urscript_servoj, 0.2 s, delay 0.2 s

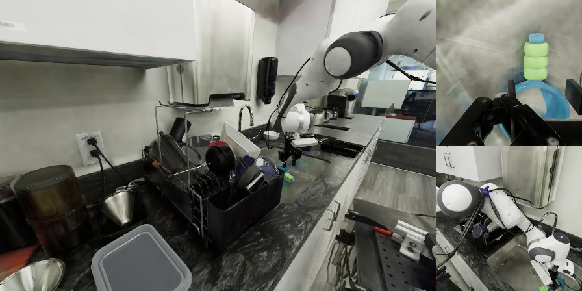R joints -20 57 -26 -93 34 140 -26, 473 -458 -39, -4 1 -100, 63 78 -1, 60. Camera 305 480 402, 54 -77 -34, -82 -58 -1
servoj([-0.3470, 0.9971, -0.4623, -1.6243, 0.5979, 2.4420, -0.4495])
rq_move(83)

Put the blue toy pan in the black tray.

servoj([-0.3778, 1.0341, -0.4389, -1.5640, 0.6157, 2.4556, -0.4473])
